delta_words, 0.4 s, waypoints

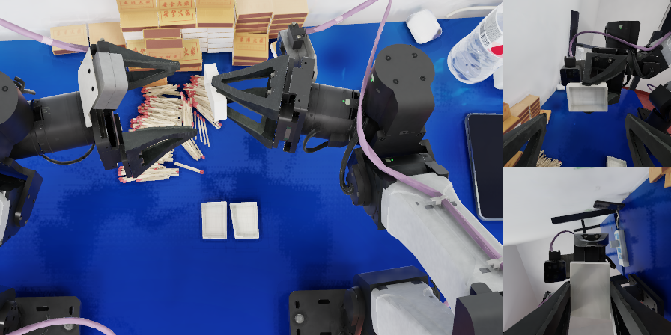R 34 634 240, -98 7 18, 4 98 -17, 35. L -18 639 232, 97 0 24, 24 -19 -95, 78. Camera 852, 10 97 24, 99 -10 0

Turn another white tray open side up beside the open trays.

R right 0 tipaway 0 close 6 L right 34 up 4 away 6 tipnear 3 close 11
